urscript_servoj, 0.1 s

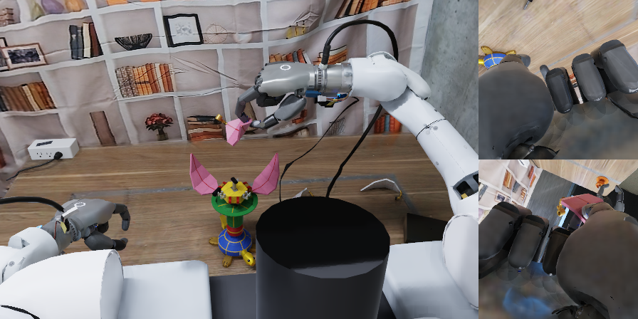R joints -15 -40 -24 -91 -6 59 43, 476 -13 398, 0 55 -83, -39 -77 -51, 2, tips -26 -165 220, -24 -173 221, -7 -148 128, 12 -151 122, 32 -151 116. L joints 99 33 -30 -139 43 -8 -29, 399 258 187, 24 -27 -93, 97 10 22, 21, tips -40 152 229, -40 181 229, -12 147 136, 10 150 133, 29 151 125. Camera -204 71 813, 80 -8 -59, -10 -99 0
servoj([-0.2657, -0.6922, -0.4116, -1.5870, -0.1133, 1.0214, 0.7489]) # right
rq_move(250) # right
set_thumb([-0.026, -0.165, 0.220]) # right
set_index([-0.024, -0.173, 0.221]) # right
set_middle([-0.007, -0.148, 0.128]) # right
set_ring([0.012, -0.151, 0.122]) # right
set_little([0.032, -0.151, 0.116]) # right
servoj([1.7308, 0.5719, -0.5157, -2.4334, 0.7538, -0.1458, -0.5126]) # left
rq_move(199) # left
set_thumb([-0.040, 0.152, 0.229]) # left
set_index([-0.040, 0.181, 0.229]) # left
set_middle([-0.012, 0.147, 0.136]) # left
set_ring([0.010, 0.150, 0.133]) # left
set_little([0.029, 0.151, 0.125]) # left

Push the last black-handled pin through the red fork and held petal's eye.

rq_move(255) # right
set_thumb([-0.027, -0.165, 0.221]) # right
servoj([1.6834, 0.5789, -0.4258, -2.3904, 0.8044, -0.0581, -0.5576]) # left
rq_move(192) # left
set_thumb([-0.039, 0.153, 0.228]) # left
set_ring([0.010, 0.149, 0.133]) # left
